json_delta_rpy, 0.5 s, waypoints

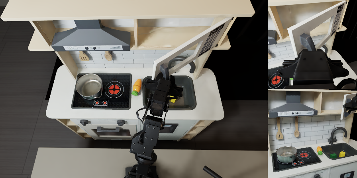R 241 -87 320, 87 -34 -37, -37 -93 -1, 18. Camera 0 -1 736, 46 1 -89, -6 -100 -4

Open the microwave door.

{"arm": {"position": {"x": -22.6, "y": -15.5, "z": -1.0}, "rotation": {"roll": -0.7, "pitch": 0.5, "yaw": -0.8}, "grip": 0.00}}
